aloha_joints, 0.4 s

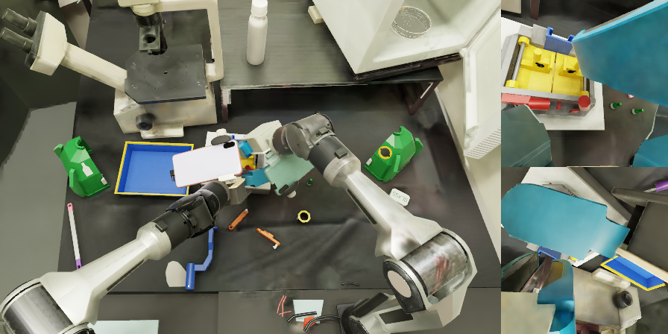R joints 26 94 -78 7 50 -56, 419 -70 129, 40 28 -87, -56 83 1, 18. L joints -46 96 -63 40 19 56, 373 -70 89, 62 -43 -65, -17 -89 43, 11. Camera -2 10 846, 45 -10 -89, -12 -99 5
[-0.800, 1.673, -1.099, 0.695, 0.335, 0.980, 0.09, 0.450, 1.640, -1.364, 0.119, 0.875, -0.976, 0.13]

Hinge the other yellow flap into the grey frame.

[-0.798, 1.676, -1.101, 0.692, 0.333, 0.985, 0.00, 0.448, 1.636, -1.371, 0.105, 0.885, -0.963, 0.14]
